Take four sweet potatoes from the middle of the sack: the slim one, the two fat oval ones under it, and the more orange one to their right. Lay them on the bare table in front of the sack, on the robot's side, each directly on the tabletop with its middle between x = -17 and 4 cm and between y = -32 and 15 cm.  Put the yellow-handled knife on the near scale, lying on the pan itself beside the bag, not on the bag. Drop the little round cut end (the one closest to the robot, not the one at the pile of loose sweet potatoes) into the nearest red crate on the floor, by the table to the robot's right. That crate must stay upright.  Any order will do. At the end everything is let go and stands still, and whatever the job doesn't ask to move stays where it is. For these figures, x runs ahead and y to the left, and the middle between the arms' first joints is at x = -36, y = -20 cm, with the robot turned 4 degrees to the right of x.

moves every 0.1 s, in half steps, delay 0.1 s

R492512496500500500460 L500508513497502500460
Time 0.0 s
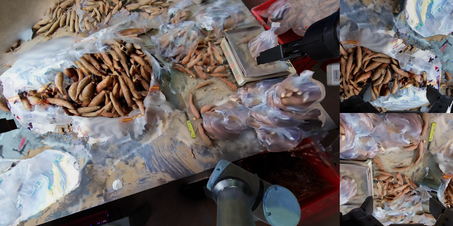C567 R565587327487587547404500474088 L397586279486586548404501472088

R485526494497500500460 L500518526497502500460
R463560486493500498460 L500540560489506499460
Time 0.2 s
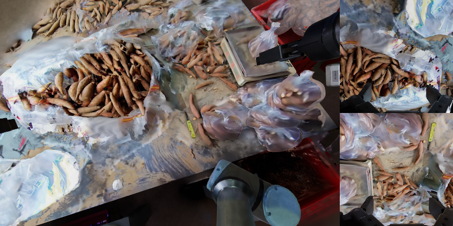C567 R563589326487587547404499474071 L397588281487587547404500473072

R449584482490500498460 L499556584486510499469
R432612474485500494474 L498574611472518497484
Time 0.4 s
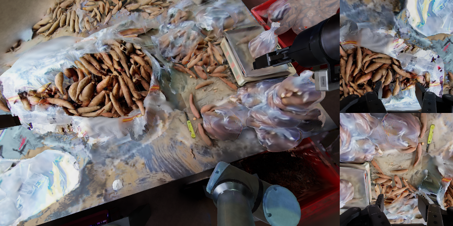C567 R559596325487589544404499474046 L397593288488589543403500475047

R429618470482500494485 L497578616469522497493
R423624470476500493500 L498580623461526496500
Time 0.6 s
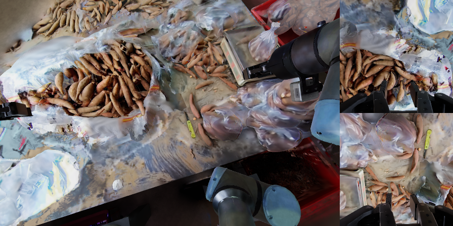C567 R553606322489591539404500474031 L397600298492593535402498482041

R426626470474500493500 L498584621461528496500
R425626471472500492500 L498584621461526496500
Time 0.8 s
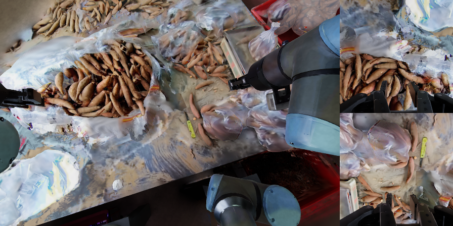C567 R546618319491594532403500474031 L397607309496597524400498491040

R426626470472500492500 L497588616463526496500
R427628472474500493500 L499592602469520497500
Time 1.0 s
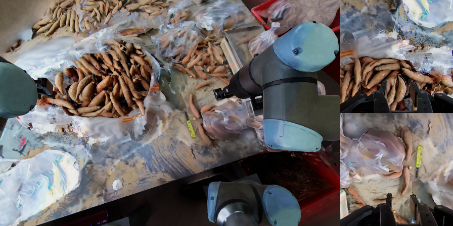C567 R539629317494597523403500474031 L397615320498599512400498499040

R430630472474500493500 L499594587475518498500
R434634474474500493500 L499574555484510500500
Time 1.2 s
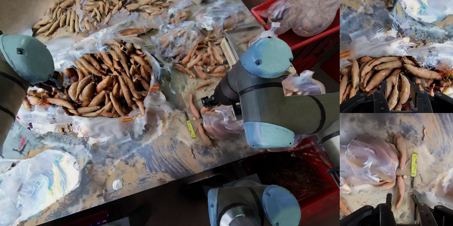C567 R533641314496599515403500474031 L397624328499600504400499505040

R438634476476500493500 L498550535492506499500
R448628478481500495500 L499522514
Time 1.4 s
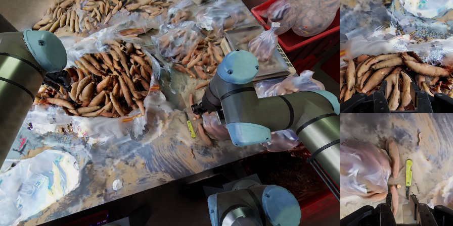C567 R527653312498600507403500474031 L396629331500600500400500507040

R453620481485500494500 L499508508
R470586489490500498500
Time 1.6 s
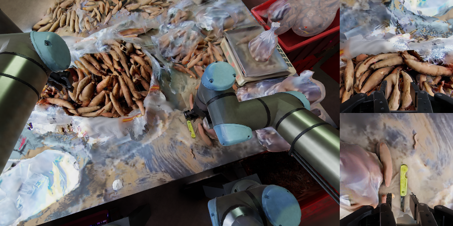C567 R523664310499600502403500474031 L396630332500600500400500508040

R480560491
R493524498
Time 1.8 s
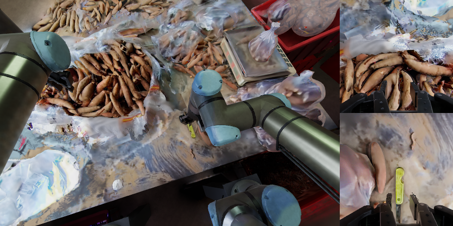C567 R521670309500600500403500474031 L396630332500600500400500508040

R496512498
hold
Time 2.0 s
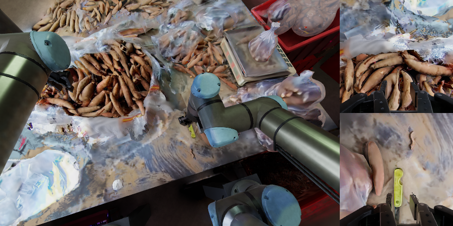C567 R520671309500600500403500474031 L396630332500600500400500508040

hold
hold
R500516500 L500512500500502500480
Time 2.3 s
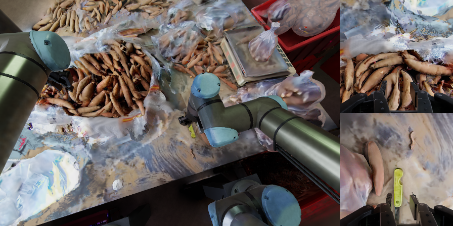C567 R520671309500600500403500474031 L396630332500600500400500508040

R500532500 L498526501500502500480
R500558500 L499548498500504500481
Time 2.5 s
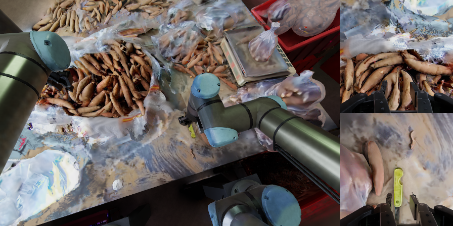C567 R520674309500600500403500474031 L396632333500600500400500509024

R501568502 L499560498
R500564500 L500556497
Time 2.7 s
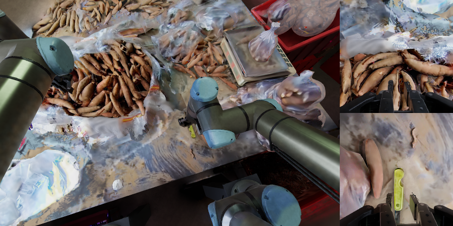C567 R520680309500600500403500474031 L396637333500600500400500510020

R502548499 L500546500
R500530500 L499534498
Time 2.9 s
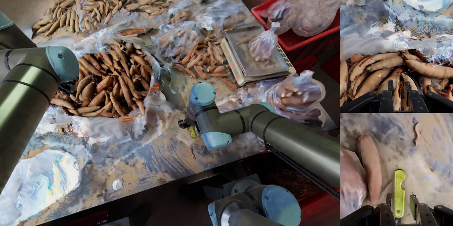C567 R520684309500600500403500474031 L396641333500600500400500510020

R500522500 L500528497
R500514500 L500522497
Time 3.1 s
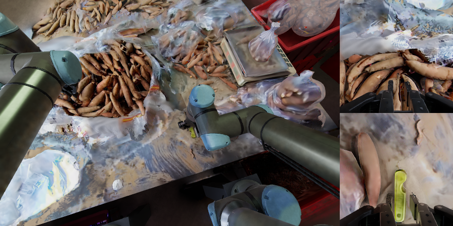C567 R520686310500600500403500474031 L396643333500600500400500510020

R502510499 L502522499
R502508499 L502522499
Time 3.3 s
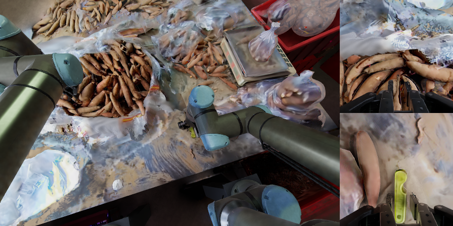C567 R520687309500600500403500474031 L396644333500600500400500510020

R500508500 L502520499
R500508500 L502512499498500501480
